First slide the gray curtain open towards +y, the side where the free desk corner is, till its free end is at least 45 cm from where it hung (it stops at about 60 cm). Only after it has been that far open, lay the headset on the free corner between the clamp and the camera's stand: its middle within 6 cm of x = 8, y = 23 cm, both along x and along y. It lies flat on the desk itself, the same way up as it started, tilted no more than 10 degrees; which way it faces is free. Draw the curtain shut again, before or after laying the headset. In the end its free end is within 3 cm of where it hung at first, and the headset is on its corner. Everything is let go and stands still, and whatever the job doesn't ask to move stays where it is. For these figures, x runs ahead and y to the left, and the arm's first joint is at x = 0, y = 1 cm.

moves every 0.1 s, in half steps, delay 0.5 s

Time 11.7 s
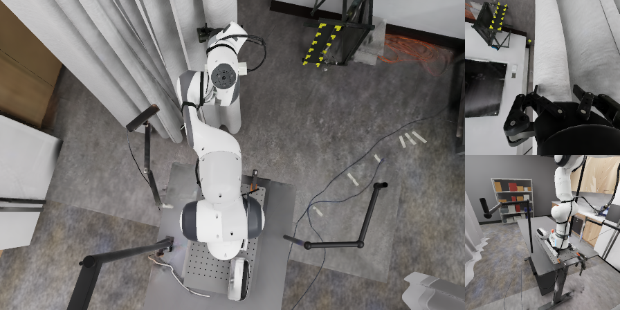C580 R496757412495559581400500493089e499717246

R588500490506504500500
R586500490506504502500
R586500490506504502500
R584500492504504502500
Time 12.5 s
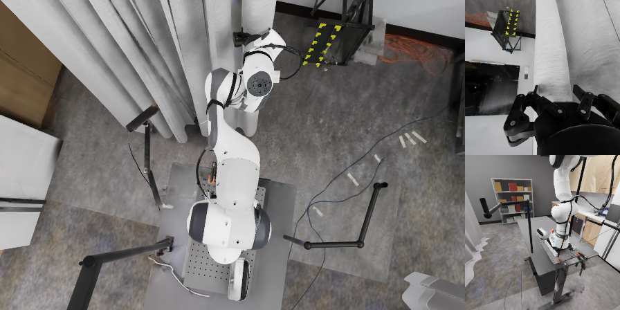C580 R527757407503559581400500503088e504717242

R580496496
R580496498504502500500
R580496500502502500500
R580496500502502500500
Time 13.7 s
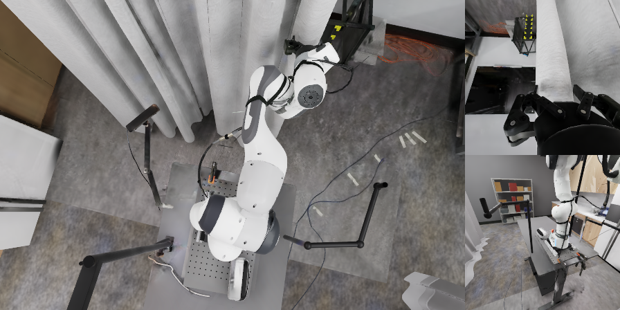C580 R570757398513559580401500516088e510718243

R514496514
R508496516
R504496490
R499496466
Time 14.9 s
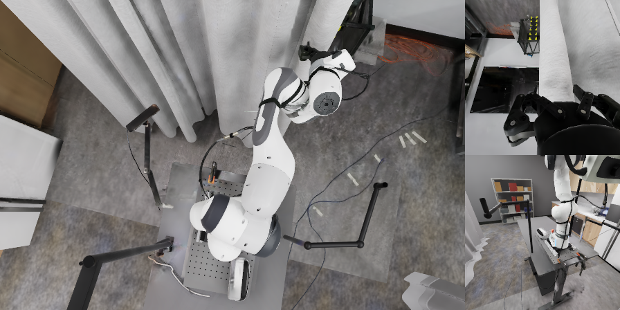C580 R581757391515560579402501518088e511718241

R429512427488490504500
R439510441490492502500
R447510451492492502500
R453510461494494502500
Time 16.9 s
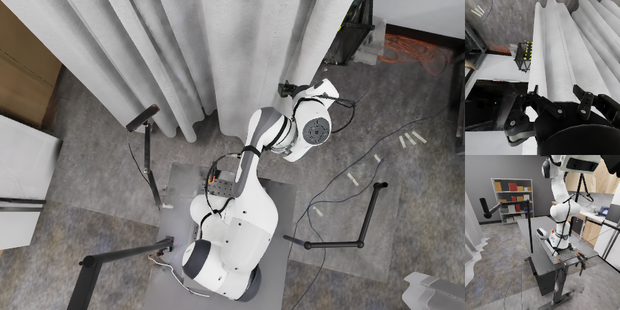C580 R562759359505575566400500508088e499726213

R500498506
R502498506
R502498506
R500498506
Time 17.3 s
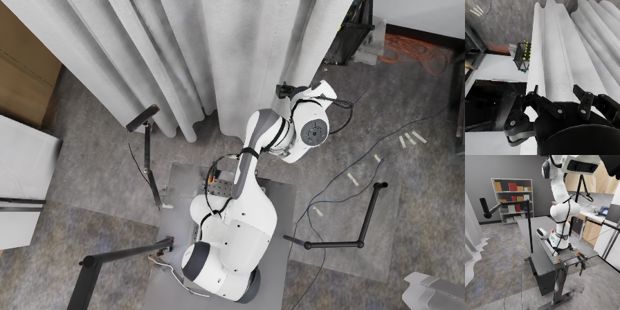C580 R560760358505575566400500507088e498727212

R500500506
R500500504
hold
hold
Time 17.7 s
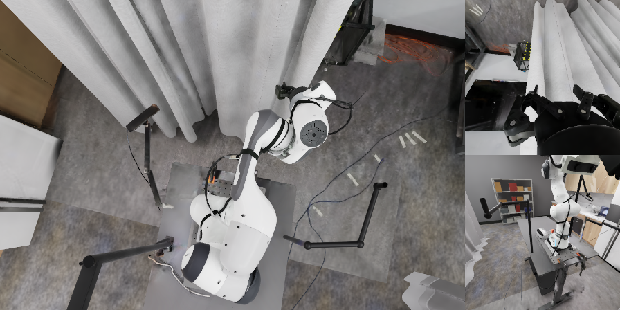C580 R560760358505575566400500507088e498727211

hold
hold
hold
hold
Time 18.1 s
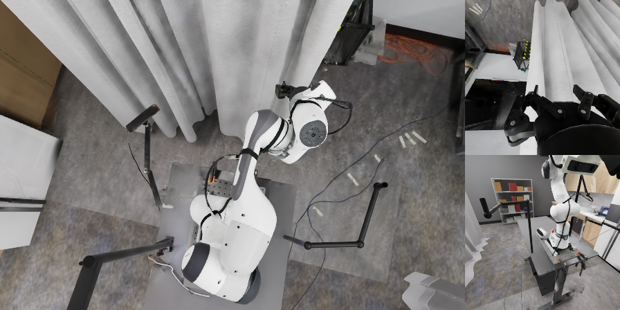C580 R560760358505574567400500507088e499727211

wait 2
R496502504498498502500e506498504
R480506508496494502500e512498502
R452514515492488502500e520500502
R422522520488480504500e528500501
R390534520482472504500e538500501
R364546517476466504500e548502503
R342552509472460505500e558502505
R322558498468454503500e566504509
R310562482466450501500e572504515
R301566464464446497500e578506520
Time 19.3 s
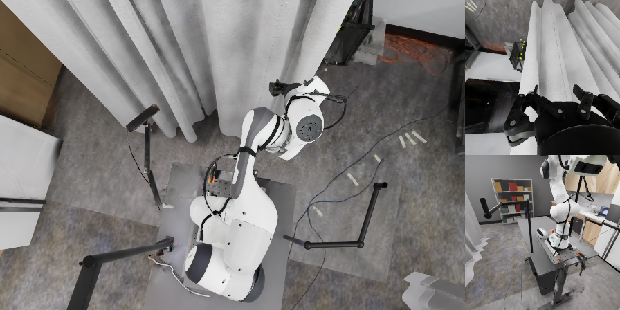C580 R552762362500576565400499501088e502727212

R299568444462444493500e583506526
R300568422460442489500e587508536
R310566402460440485500e587508544
R324564383460440481500e587510552
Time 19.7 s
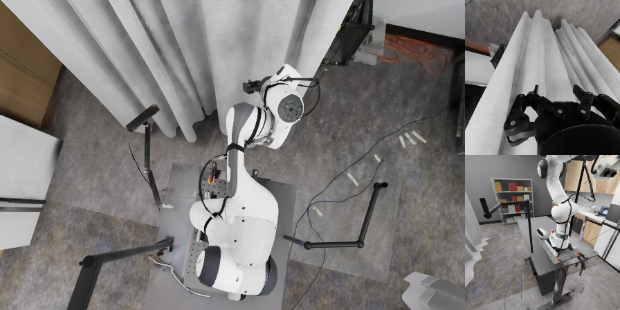C580 R527769365486583554402496480088e510727213

R341560367461440475500e583512562
R363556355465440471500e579512570
R385550348469440467500e576514577
R409544346473442465500e568514583
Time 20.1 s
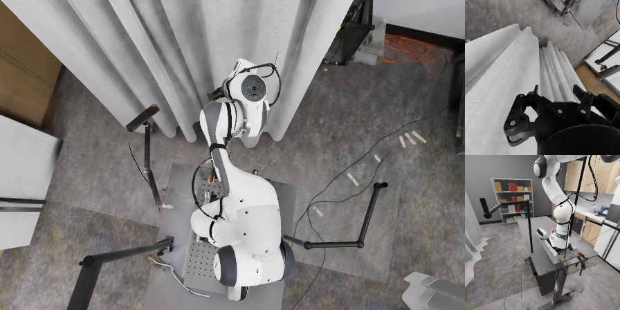C580 R494781359477592531412494453088e522727219

R431538349477444462500e560516589
R451532355481446460500e550516593
R471526365485448460500e542516597
R486518376489450460500e532516597
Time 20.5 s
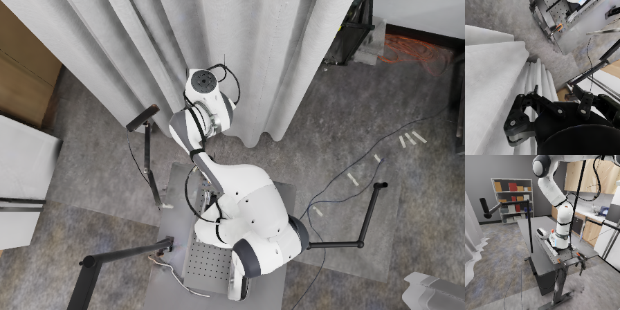C580 R467791342484599506430493429088e532727230

R498512390495452462500e524516594
R508506404499456464500e516516590
R514502418501460466500e510516584
R521498432503464470500e506516578
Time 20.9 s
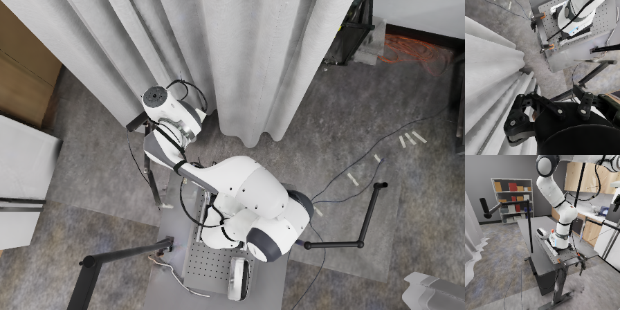C580 R452798320505600492453496412088e539727244

R523496446505468474500e503516570
R525494455506474478500e503516560
R525492465506478482500e503516552
R526490475504484486500e507514542
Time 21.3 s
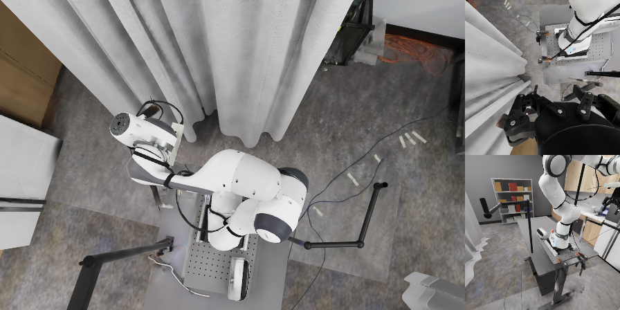C580 R448801303526596494477501403088e540728258

R526490485504490490500e509514530
R524490494502496494500e512514520
R524492498
R524492498
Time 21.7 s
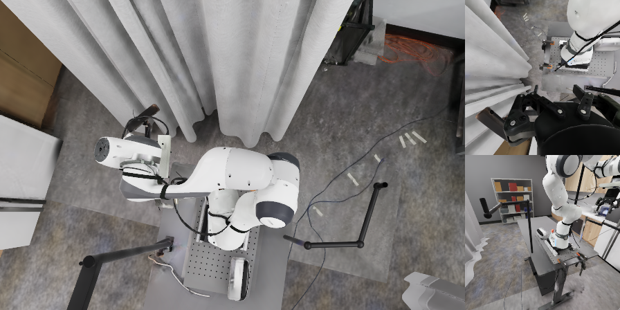C580 R448802294540591504496507400088e537728269

R524492498
R524490498
R520492498
R512496498
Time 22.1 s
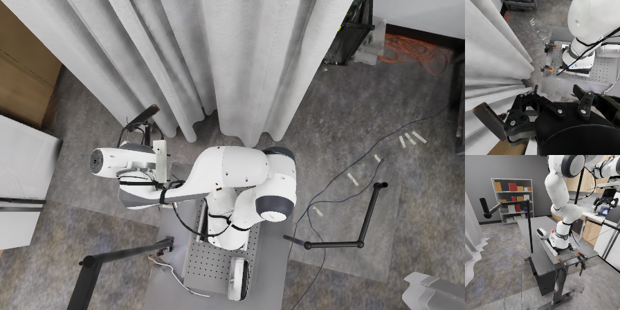C580 R448802292543590508501509400088e536728272

R506498498
hold
hold
hold
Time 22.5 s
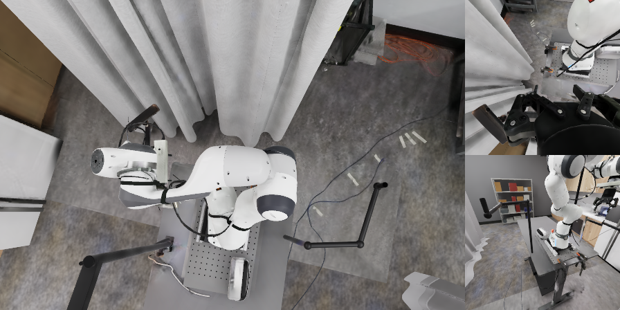C580 R450801292544589508501508400088e537729272

hold
hold
hold
hold
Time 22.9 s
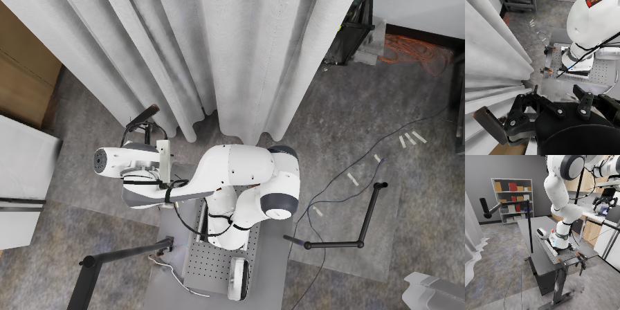C580 R451801292543590507500508400088e539730273

hold
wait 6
R498498502
R498498502
hold
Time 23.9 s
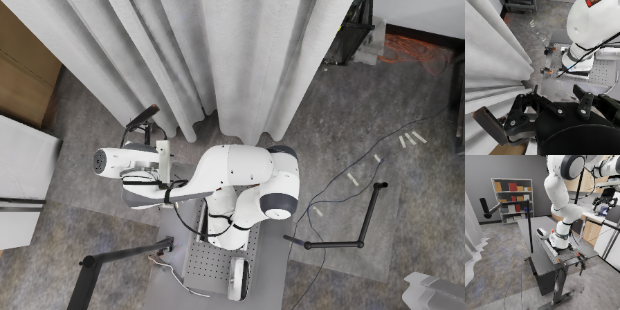C580 R451801292544589508501508400088e539730273

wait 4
R508502478498494506500
R515502454498488514500
R525504425496480522500
R534508403495474528500
R542512391493472532500
R544518387491472534500
R544520387489472534500
R542524387489472534500
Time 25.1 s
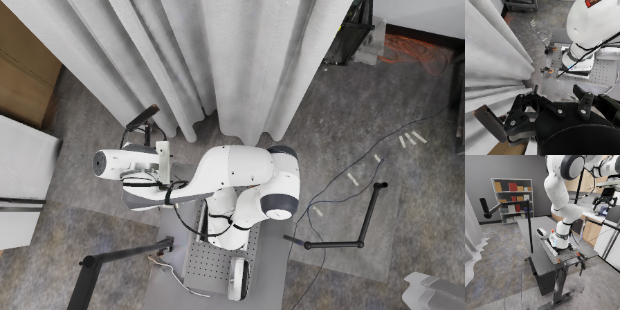C580 R451800290543590509503509400088e540731273

R532522411491480526500
R530524411490480524500
R530524405490478522500
R532526395490474522500
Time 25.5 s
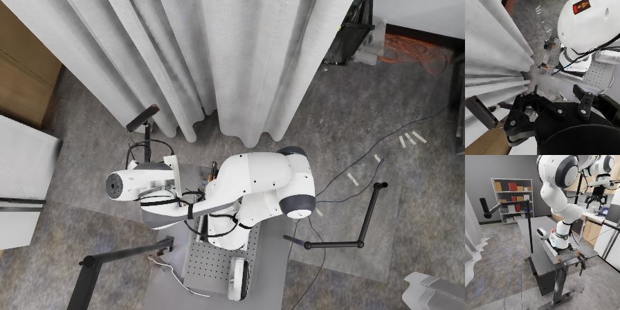C580 R455800278531594513515509402088e552741274

R526524413492480520500
R526526413492480518500
R526528409490478514500
R526530397490474514500
